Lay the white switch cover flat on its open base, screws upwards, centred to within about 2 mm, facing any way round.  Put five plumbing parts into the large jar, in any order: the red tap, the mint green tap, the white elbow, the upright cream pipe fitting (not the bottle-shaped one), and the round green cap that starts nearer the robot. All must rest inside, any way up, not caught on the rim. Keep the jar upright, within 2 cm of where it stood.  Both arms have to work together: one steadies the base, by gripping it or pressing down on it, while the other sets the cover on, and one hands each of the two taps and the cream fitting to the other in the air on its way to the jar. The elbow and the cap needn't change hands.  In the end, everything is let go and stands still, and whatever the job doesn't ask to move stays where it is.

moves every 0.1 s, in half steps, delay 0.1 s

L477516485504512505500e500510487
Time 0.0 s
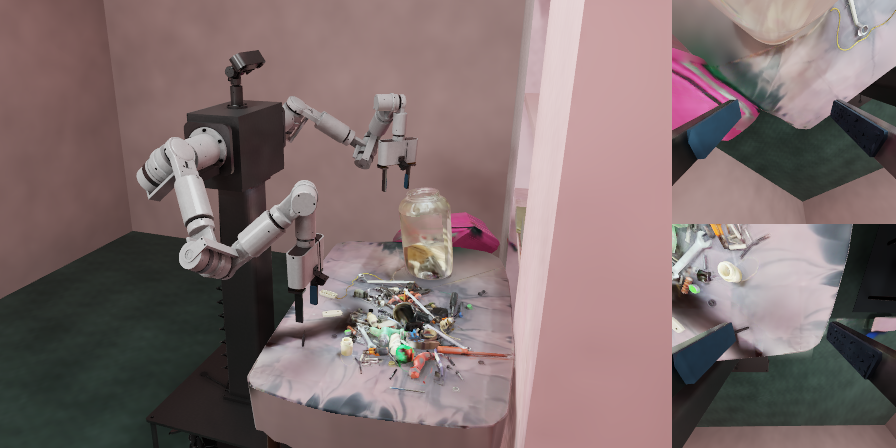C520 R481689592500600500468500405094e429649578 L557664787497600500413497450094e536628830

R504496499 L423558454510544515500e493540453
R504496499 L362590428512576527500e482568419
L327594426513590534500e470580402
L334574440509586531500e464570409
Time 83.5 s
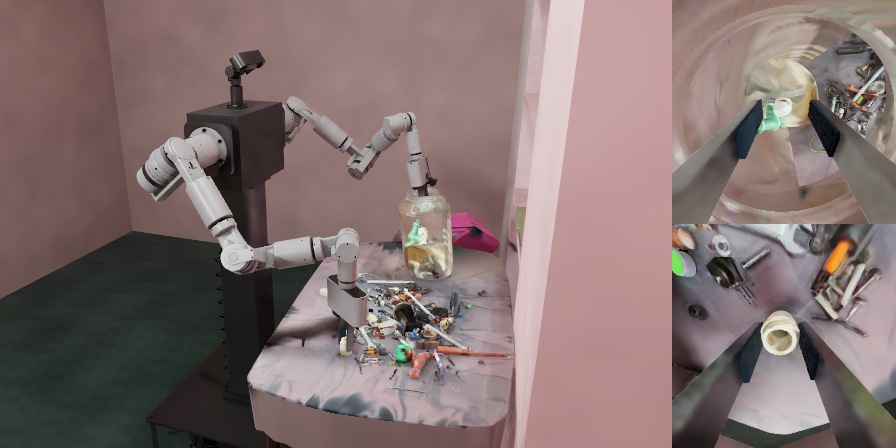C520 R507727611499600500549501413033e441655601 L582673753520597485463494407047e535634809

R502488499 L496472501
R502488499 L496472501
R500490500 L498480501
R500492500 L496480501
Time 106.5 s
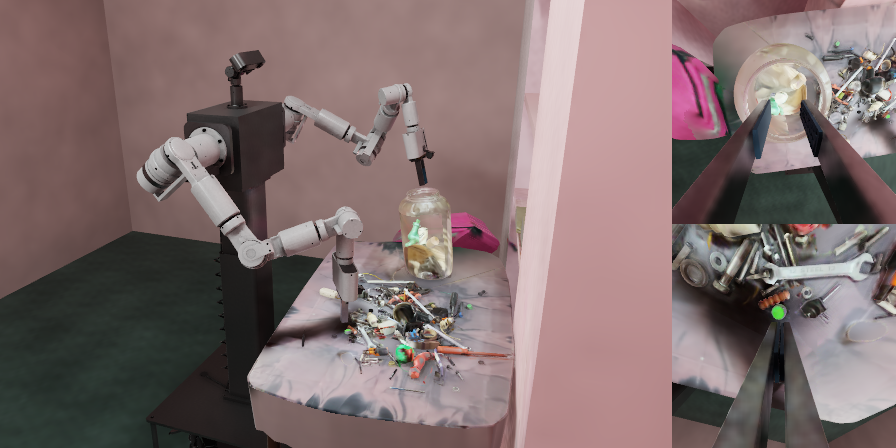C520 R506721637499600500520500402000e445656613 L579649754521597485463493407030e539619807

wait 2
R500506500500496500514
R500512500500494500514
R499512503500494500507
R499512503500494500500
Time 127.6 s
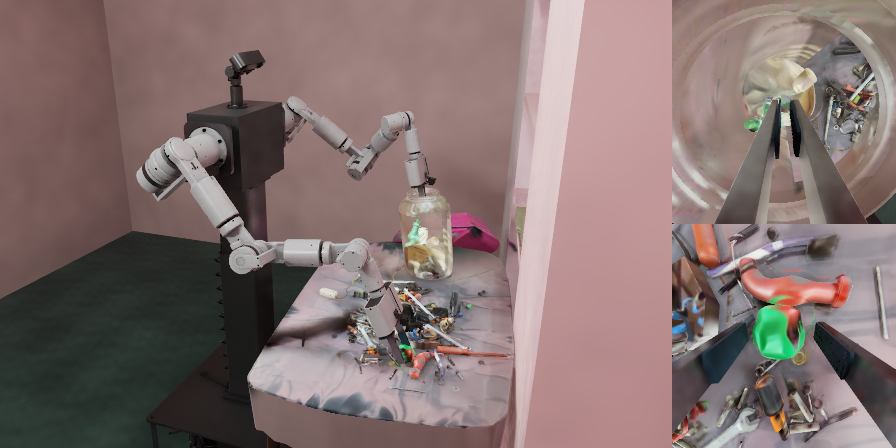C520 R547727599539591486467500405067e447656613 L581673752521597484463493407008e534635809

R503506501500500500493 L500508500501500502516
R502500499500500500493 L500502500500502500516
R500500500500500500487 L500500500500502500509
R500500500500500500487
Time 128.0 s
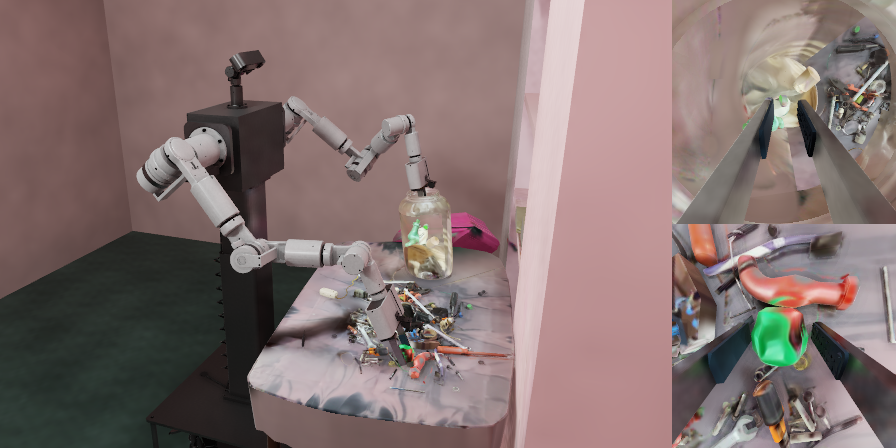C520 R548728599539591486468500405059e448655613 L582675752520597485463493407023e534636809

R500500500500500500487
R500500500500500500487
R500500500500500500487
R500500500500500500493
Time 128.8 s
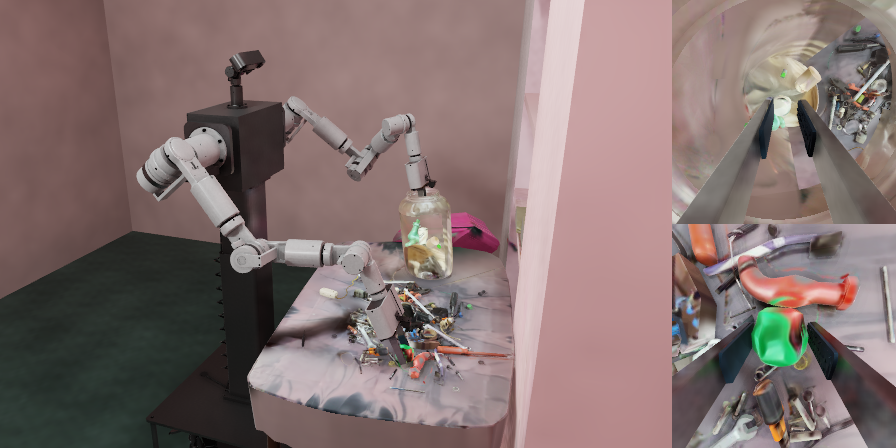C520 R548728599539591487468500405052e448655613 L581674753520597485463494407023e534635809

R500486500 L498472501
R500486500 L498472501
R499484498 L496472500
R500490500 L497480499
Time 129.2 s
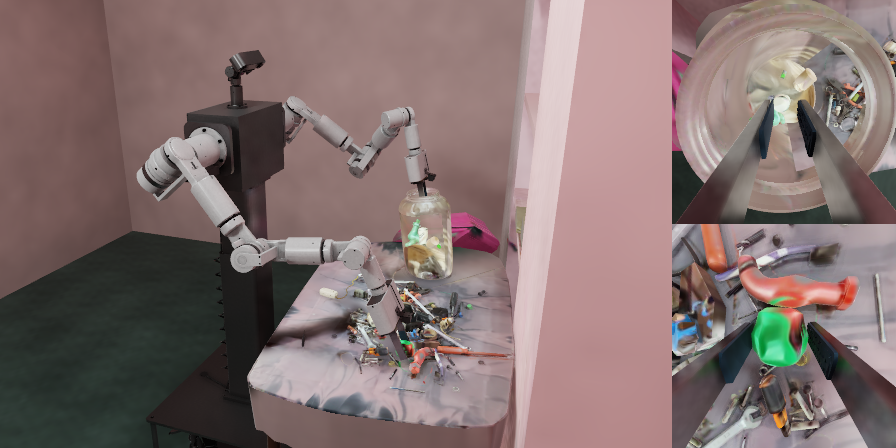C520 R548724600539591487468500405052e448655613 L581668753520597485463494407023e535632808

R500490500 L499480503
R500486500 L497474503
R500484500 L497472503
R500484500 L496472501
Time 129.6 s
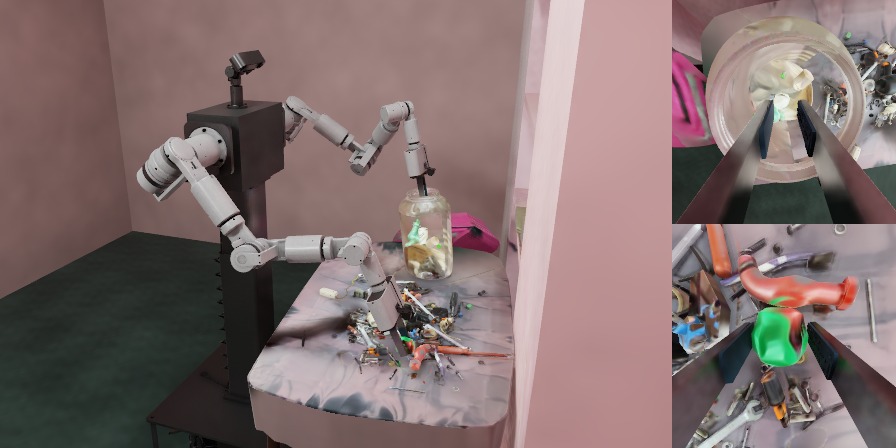C520 R548722600539591487469500405052e448654613 L580663753520597485463494407023e536629807

R500484500 L497472503
R500484500 L497474503
R500484500 L499472503500498500521
R500484500 L499472503500498500521
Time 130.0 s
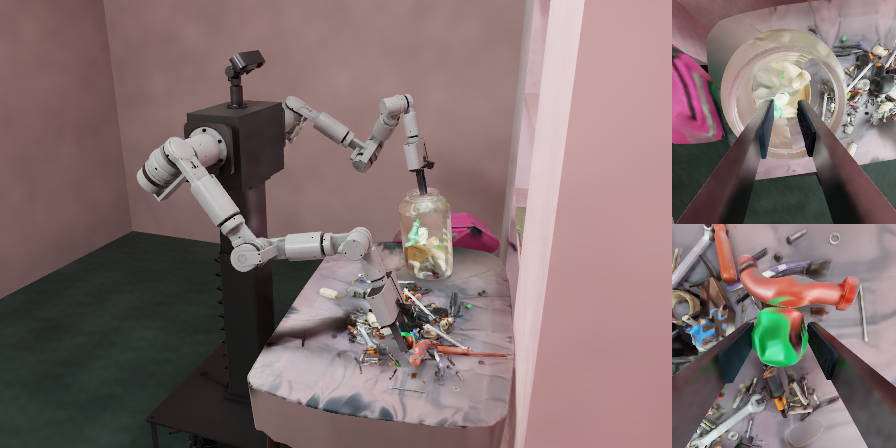C520 R548718600539591487468500405052e449654612 L579657754520597485463494407028e537626807

R500484500 L498472501500500500512
R500484500 L499472503
R500484500 L497472503
R502486499 L499474503
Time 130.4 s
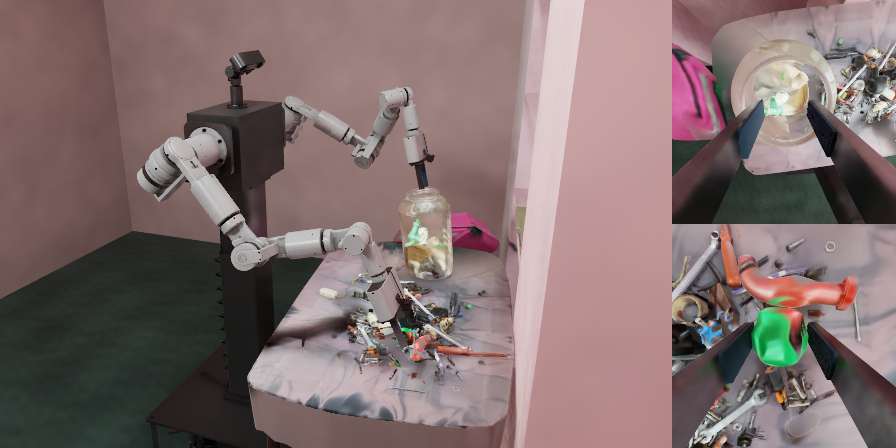C520 R548715600539591487468500405052e449653612 L579651754520597486463494407044e538622806

R500494500 L500486500
hold
Le502498510
Le502498510
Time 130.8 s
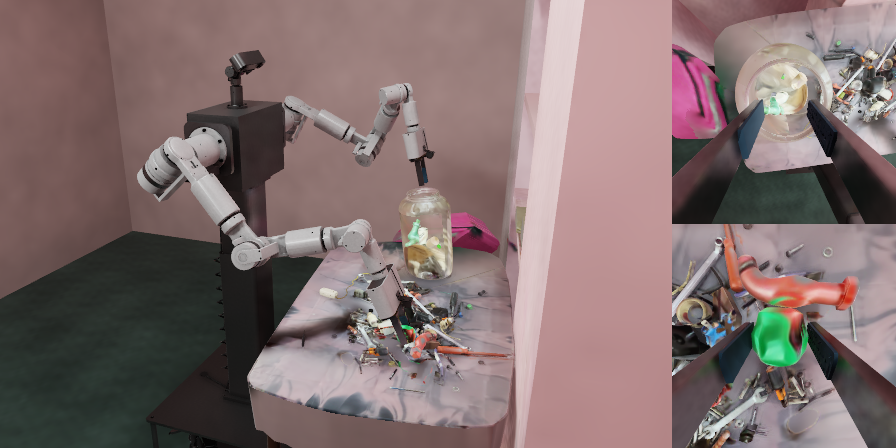C520 R548713599539591487468500405052e449653611 L579649754520597485463494407044e539620805

hold
hold
hold
R506488521506500498490e501500504
R520460576518500491490e506500517
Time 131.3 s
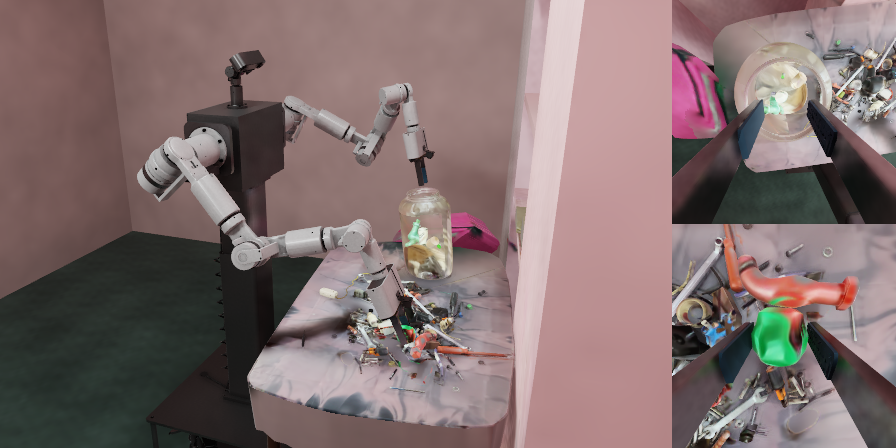C520 R548713600540591487468501405052e450653612 L579649754520597485463494407044e539620806

R531420646535500485490e511502536
R525380704549498482490e514500555
R509342740559494480490e516500565
R480316749563488481490e514496572
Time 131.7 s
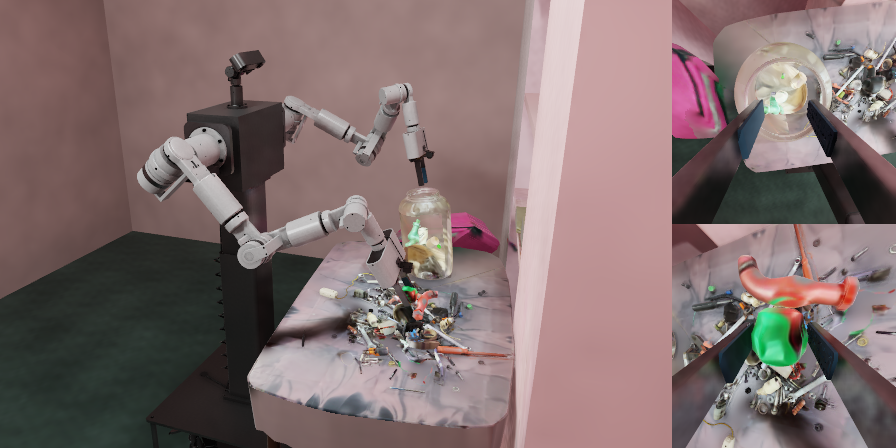C520 R553692634550586513470531410052e452652620 L579649754520597485463494407044e539619806

R446298743562482483490e514494576
R416304713557478487490e511490575
R398320677550476490490e509488569
R394350634538478492490e507486557
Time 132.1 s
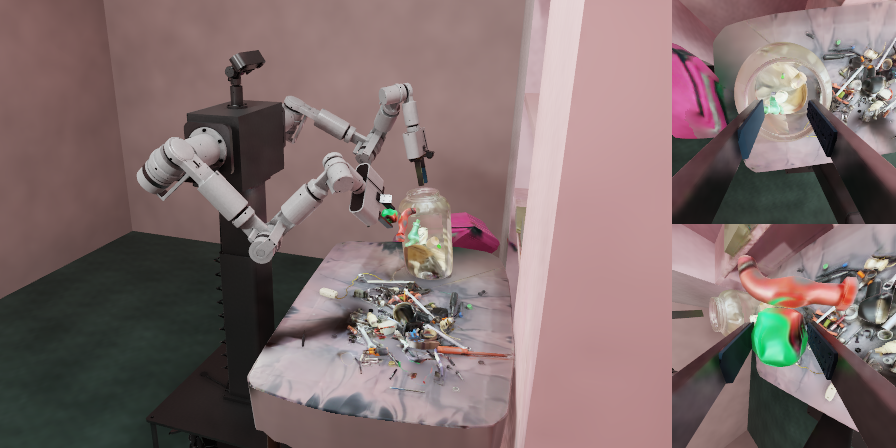C520 R540650683554564555486571431052e454651635 L579649754520597485463494407044e539619806

R413392593528482494490e504490545
R445440548516488496490e502494527
R478478517504494499490e502496510
R497496503
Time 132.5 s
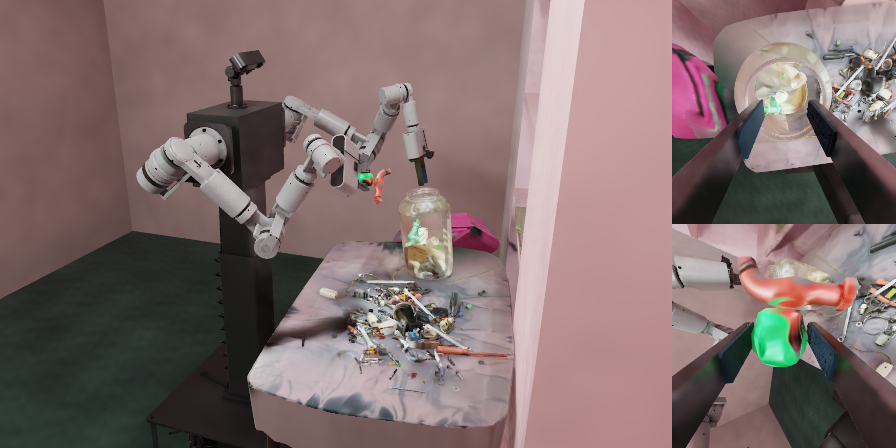C520 R525630700549551570495582443052e455649643 L579649754520597485463494407044e539619806

hold
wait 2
L488470462485498501500e500490483
L458398381458492507500e497464441
L427344333444492515500e490438410
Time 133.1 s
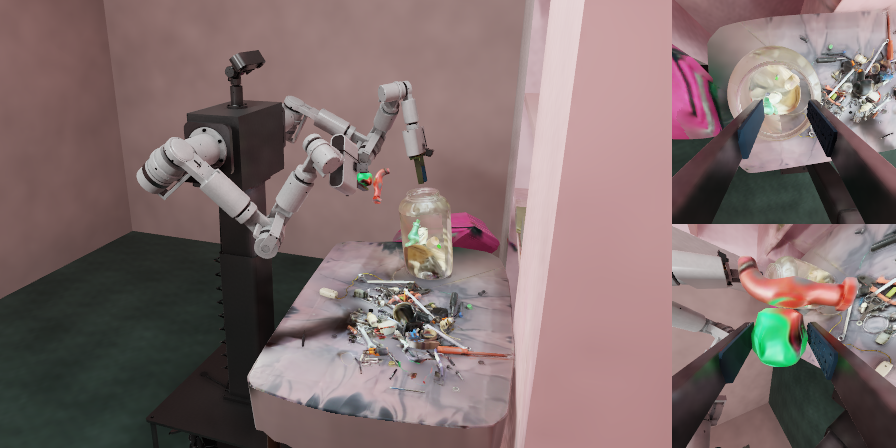C520 R524630700549551571496582443052e455649643 L576643748519595477466484407044e539618803

L429368368456498514500e489446425
L464442445483502506500e494476468
L492488490
hold
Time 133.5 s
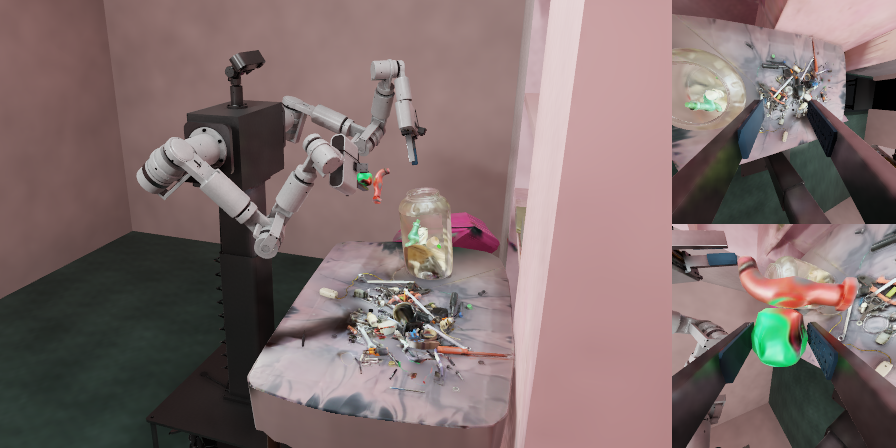C520 R524630700549551571496582443052e455649643 L565622726512588454470459414044e537609791

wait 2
L485500489496498506500e496502491
L448498458491498522500e487506466
L407494428487498539500e476504441
L381488416488500547500e470504430
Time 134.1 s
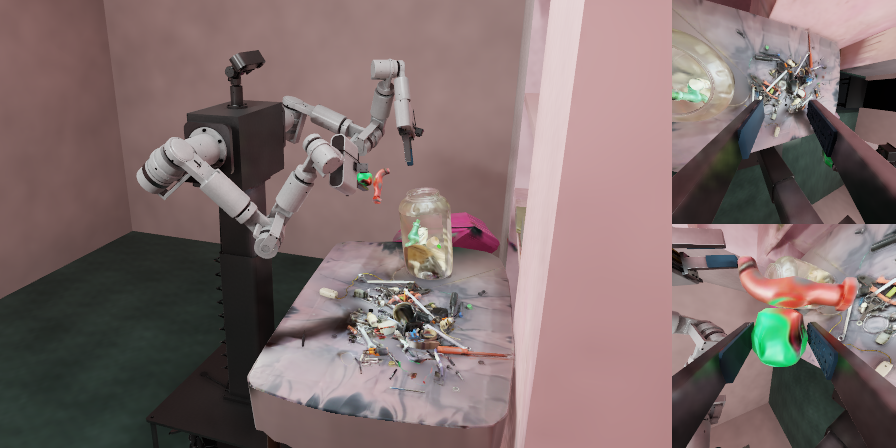C520 R524630700549551571496582443052e455649643 L558622720504587450477452415044e535610786

L388484429493502543500e468502437
L426488457496502529500e478502459
L470496482498502511500e489502483
L492500496
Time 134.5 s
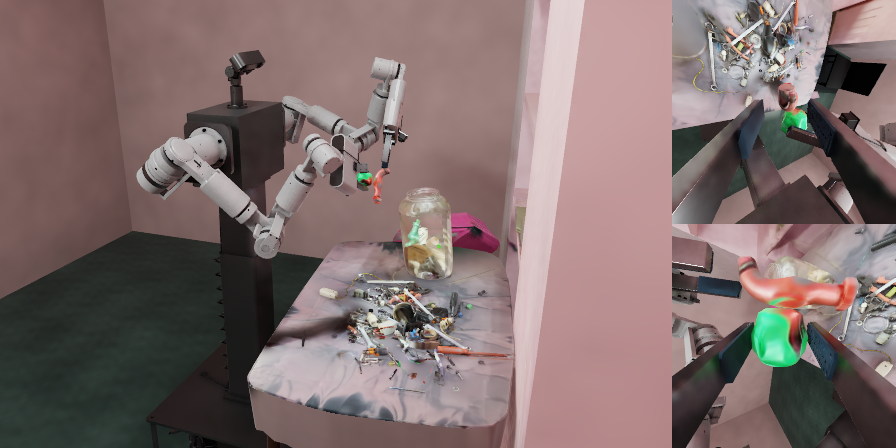C520 R524630700549551571496582443052e455649643 L539619708480582446490444418044e530610775

hold
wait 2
R503490507
R505480513
R506478515e516480475
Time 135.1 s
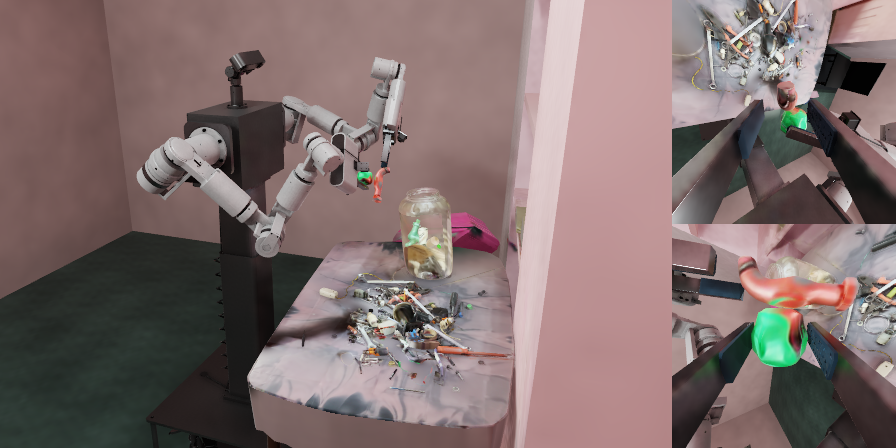C520 R525629700549551571495582443052e456648643 L539619708480582446491444418044e530611775

R506478517e518480463
R506478515
R507478514498500501490
R505480513e516474475
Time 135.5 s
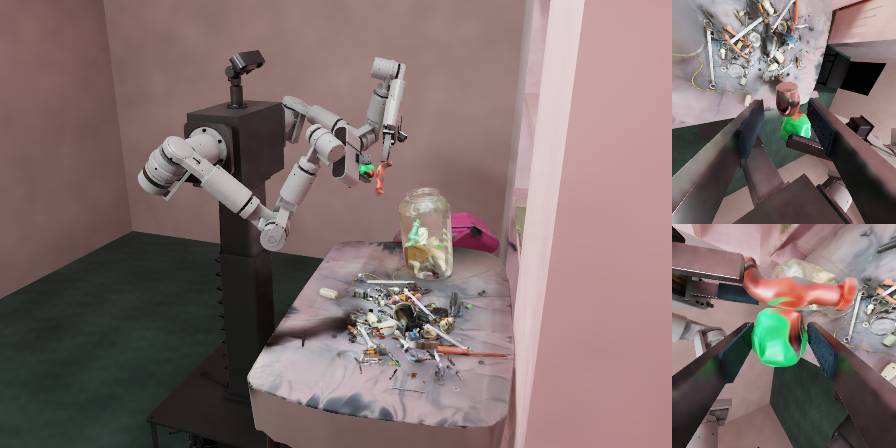C520 R526624704549552570495582443052e459644640 L538619708480582446491444418044e530611775

R503490507e510486470
hold
hold
hold
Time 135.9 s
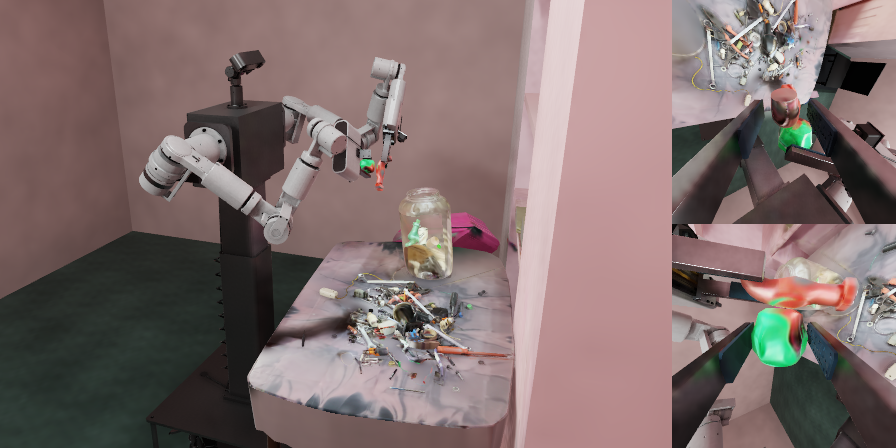C520 R526621706548552570495582443052e461640637 L538619707480582446491444418044e530611775

L500500500500500500495
L500500500500500500495
L500500500500500500490
L500500500500500500490
L500500500500500500490
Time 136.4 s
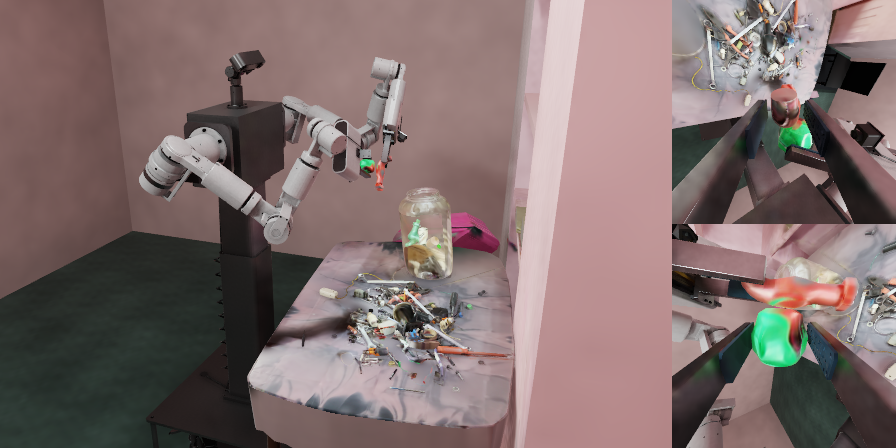C520 R527621706548552570495582443052e461640637 L538619708480582446491444418035e530611775

L502500499500500500490
L500500500500500500490
L500500500500500500490
L500500500500500500495
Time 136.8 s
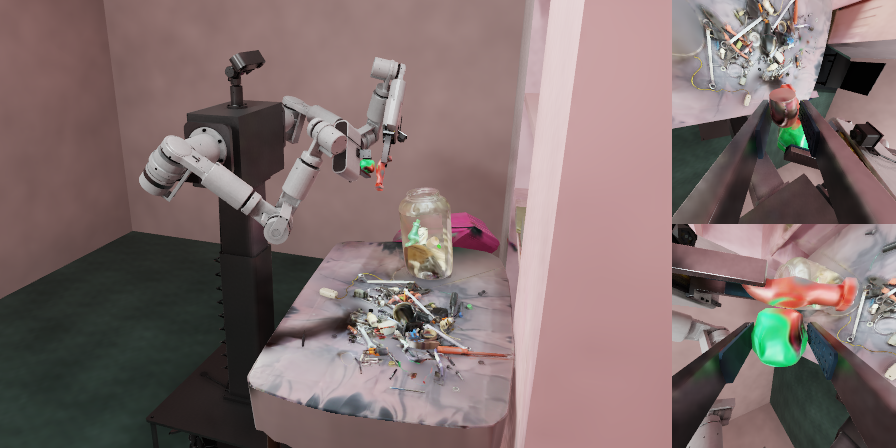C520 R526621706548552571495582443052e461640637 L538619707480582446491443418027e530611775

L501500502500500500495
L500498500500500500495
L500500500500500500505
hold
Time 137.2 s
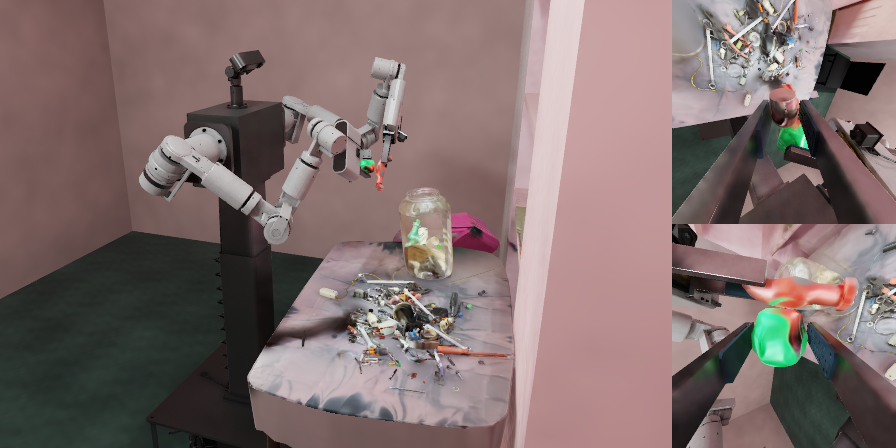C520 R526621706548552571495582443052e461640637 L538619707480582446491443418027e530611775

hold
R500498500501500502535
R500500500501500502535
R500500500500500500525
R500500500500500500512
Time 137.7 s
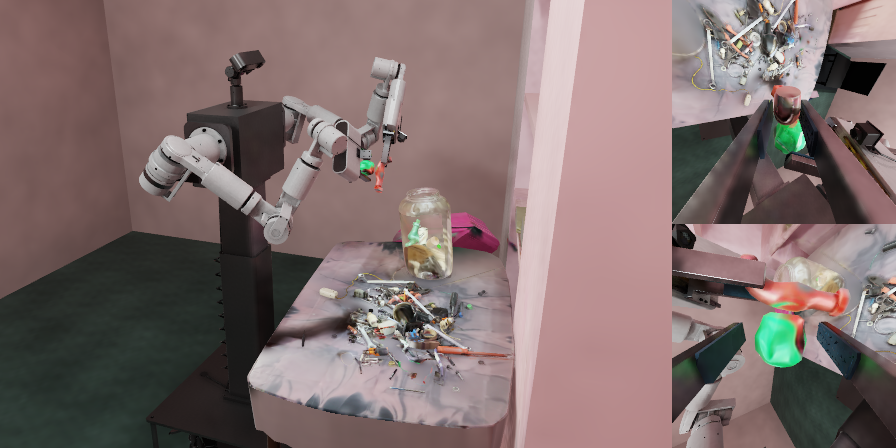C520 R527621706548552571495582443079e461640637 L538619708480582446491444418025e530611775

hold
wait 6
L512504508503500497500e504498505
L543514535508502486500e512496521
L579526569512504474500e522496543
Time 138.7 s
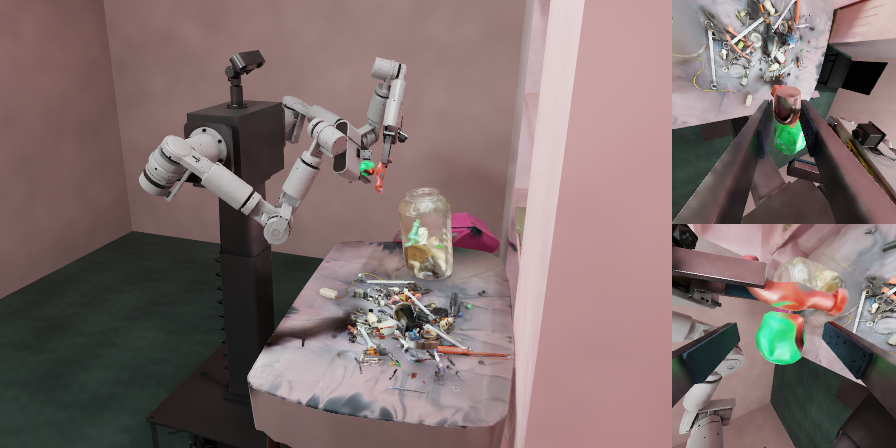C520 R527621706548552571495582443085e461640637 L540620709481583447489445417025e531610777

L606532601518504468500e530494562
L619532630525506465500e532488573
L615526647530508465500e530484579
L604518653532508471500e525484578
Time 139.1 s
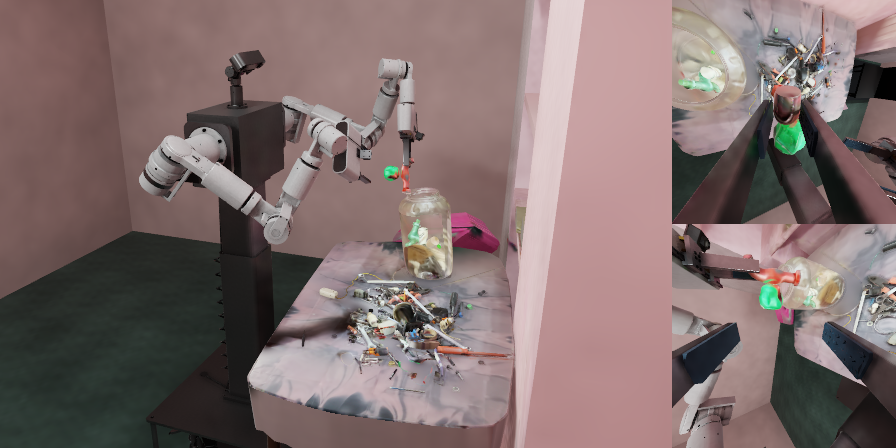C520 R527621706548552571495582443085e461640637 L563627733501592461472463412025e536609789

L586510643529508476500e520484570
L561504616523504483500e513488557
L533500571514502493500e507492536
L512500527e502496512
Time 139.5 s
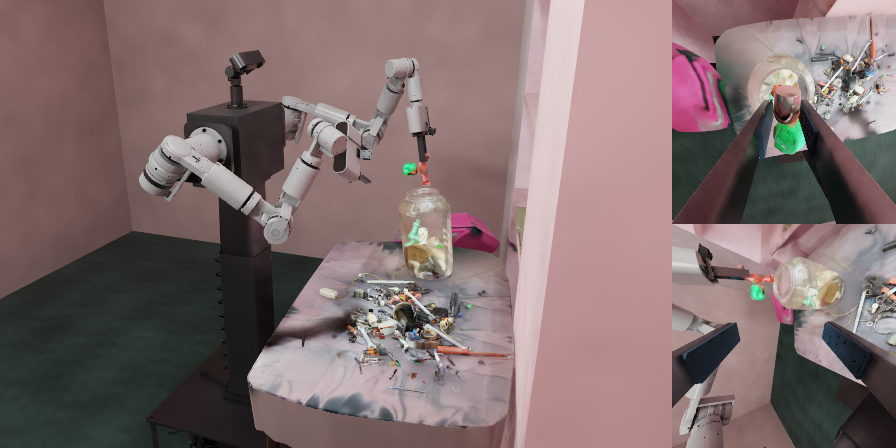C520 R527621706548552571495582443085e461640637 L579629760514597480463486408025e540606803

L502500506
hold
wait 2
L500510494
L500522489
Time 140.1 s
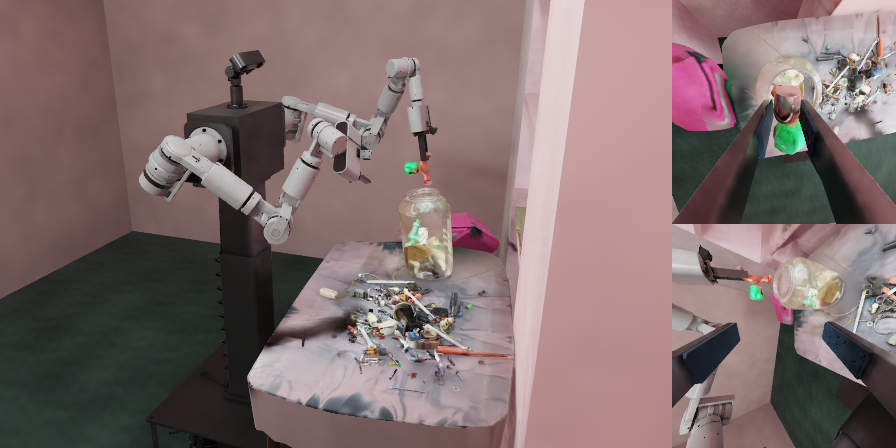C520 R527621706548552571495582443085e461640637 L580629762515597481462488408025e541606804

L500526489501500502500
L500526489501500504500e502504510
L500526487e502502512
L500526489501500504500
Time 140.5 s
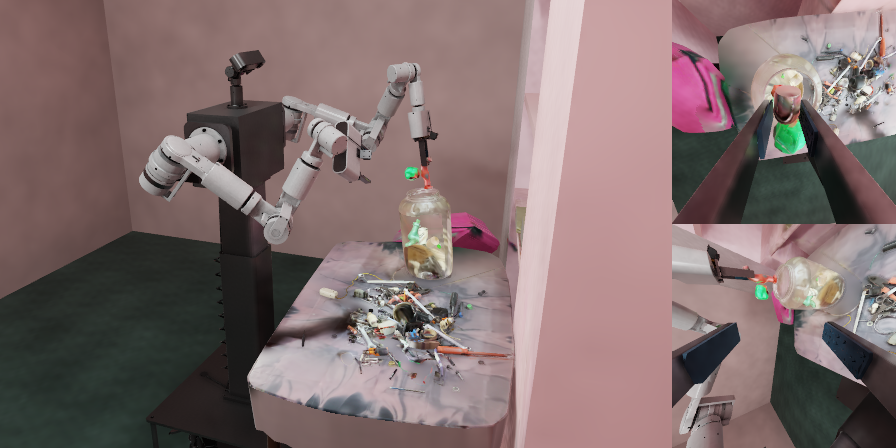C520 R527621706548552571495582443085e461640637 L581635759514597482463488408025e540608804

L500524489
L505522490
L511524489
L514524491
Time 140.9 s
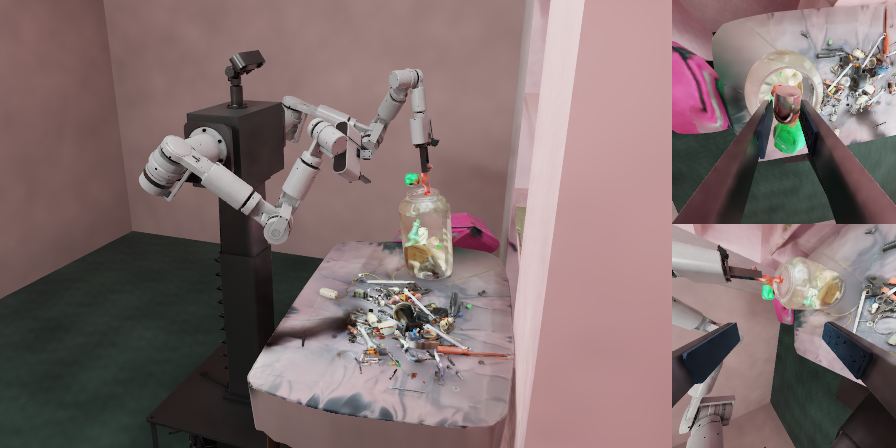C520 R527621706548552571495582443085e461640637 L581639757512598482463487408025e540610804

L511522489
L511522489
L511524489
L512524491
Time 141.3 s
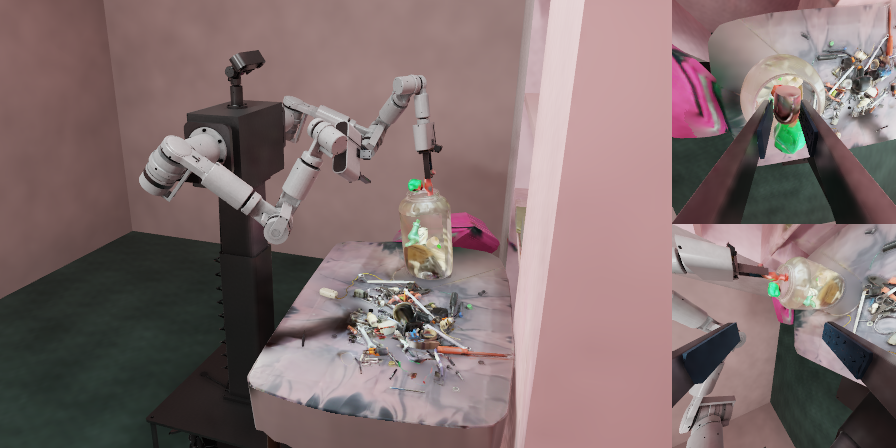C520 R527621706548552571495582443085e461640637 L584644755512598482463487408025e540612804

L509514495
L503516497
L501526497
L502530499
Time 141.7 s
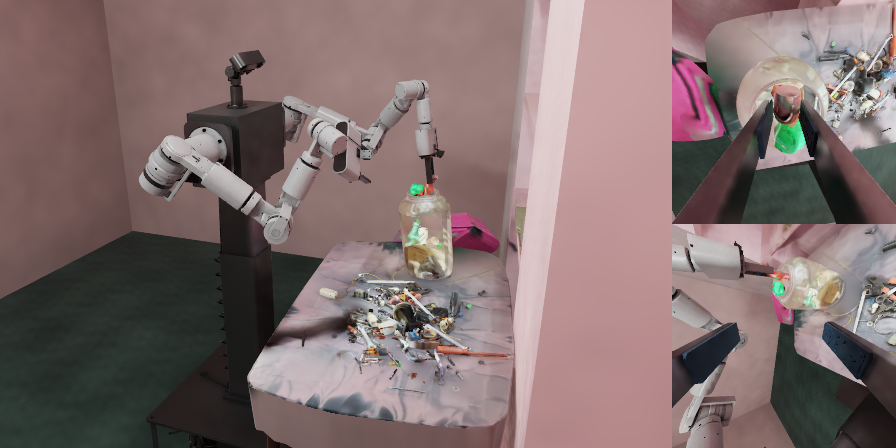C520 R527621706548552571495582443085e461640637 L585648753512598482463487408025e540614803

L502528499
L501528497
L504528499
L502518499
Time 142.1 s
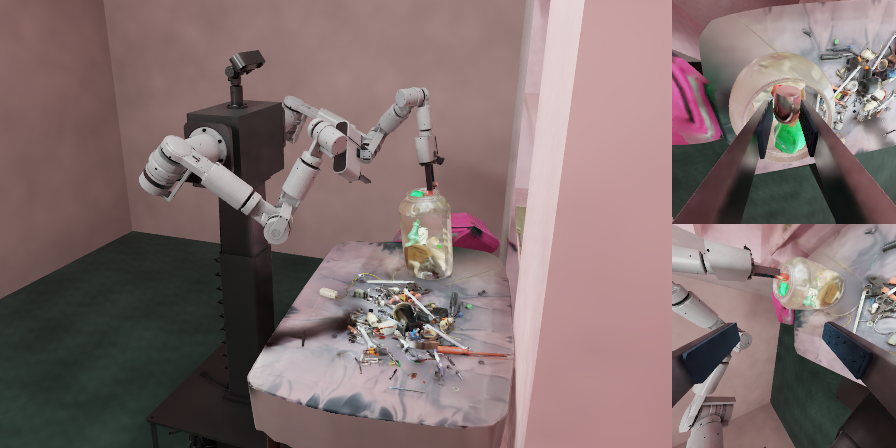C520 R527621706548552571495582443085e461640637 L586654753512598482463487408025e539618804

L498518501
L496524501
L496528500e491528493
L496528500e490528491
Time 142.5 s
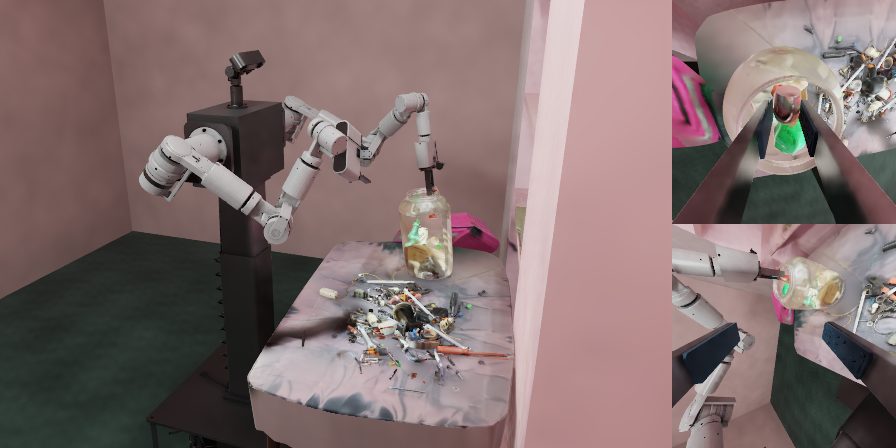C520 R527621706548552571495582443085e461640637 L586659753512598482463488408025e538621804

L496528500
L498526501
L498522501
L498512501
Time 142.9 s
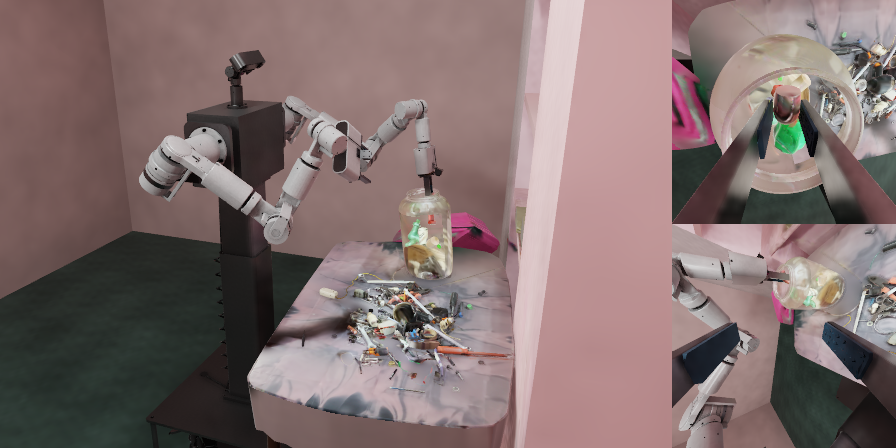C520 R527621706548552571495582443085e461640637 L585664753512598482463487408025e537626804

L499510498
L501514497
L501516497
L499514498
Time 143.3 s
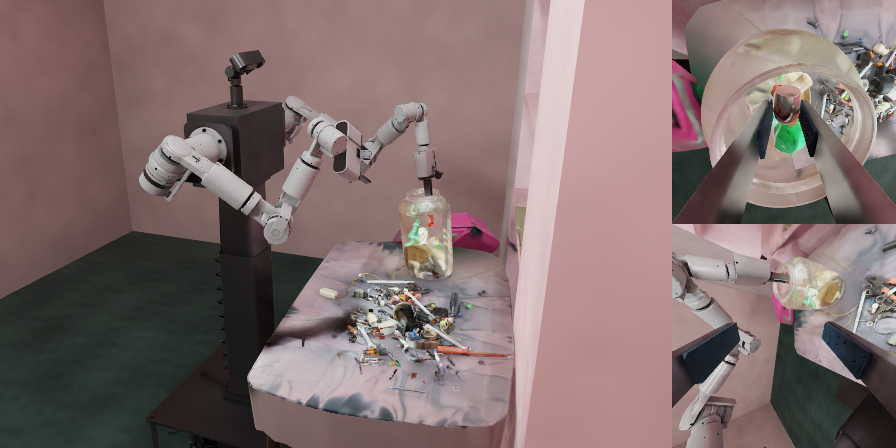C520 R527621706548552571495582443085e461640637 L585667752512598482463487408025e536628804

L499514498
L501512497
L501510497
L499510498
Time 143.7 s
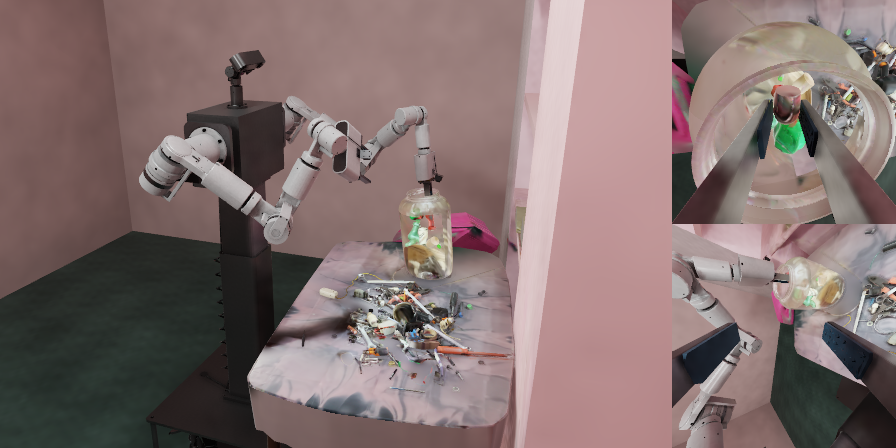C520 R527621706548552571495582443085e461640637 L585670752512598482463487408025e536630804

L499510498
L500508500
L500506500
L501506497
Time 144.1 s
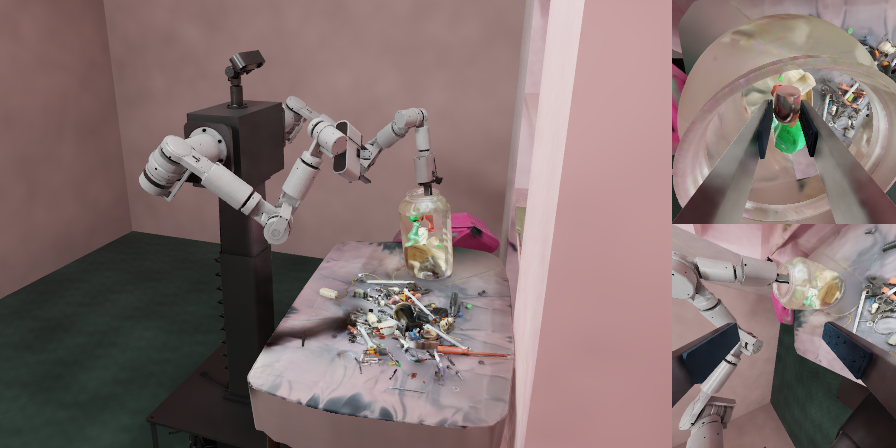C520 R527621706548552571495582443085e461640637 L585671752512598482463487408025e535631805

L501506497
L500506500
L500506500
L500504500
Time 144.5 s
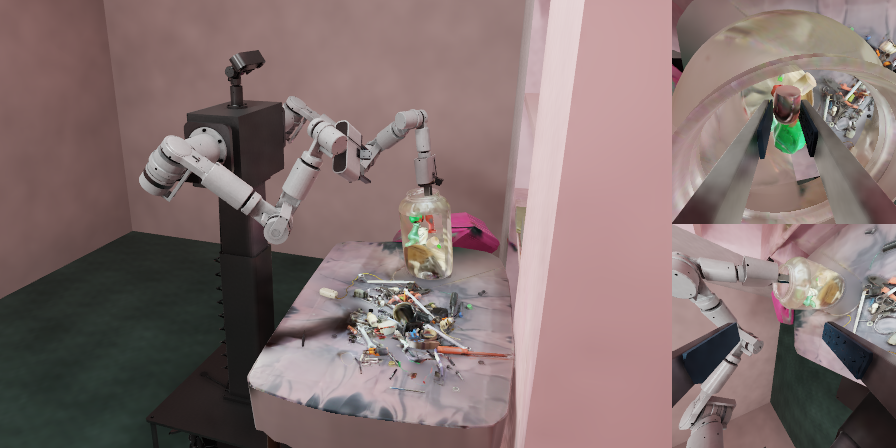C520 R527621706548552571495582443085e461640637 L585672751512598482463487408025e535631804

L499504498
L499506498
L500506500
L500504500
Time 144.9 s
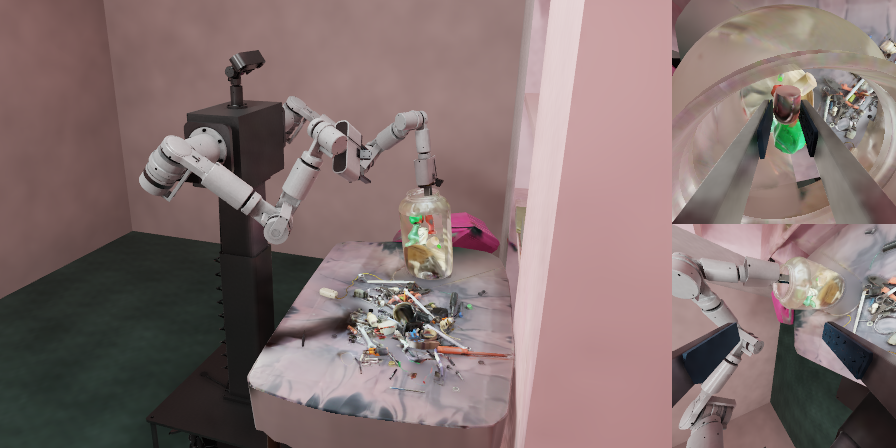C520 R527621706548552571495582443085e461640637 L585673751512598482463487408025e535632805

L500504500
L501506497
L501506497
L500502500
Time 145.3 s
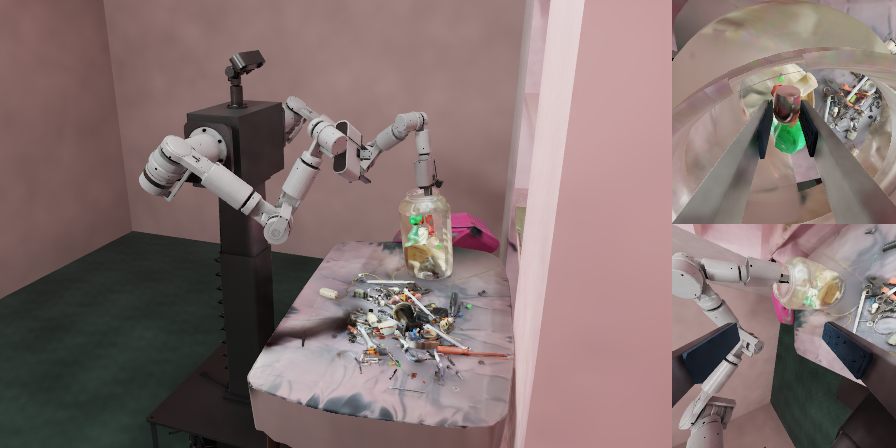C520 R527621706548552571495582443085e461640637 L586674751512598482463487408025e535632805

hold
hold
hold
L500500500500500500514
L500500500500500500512
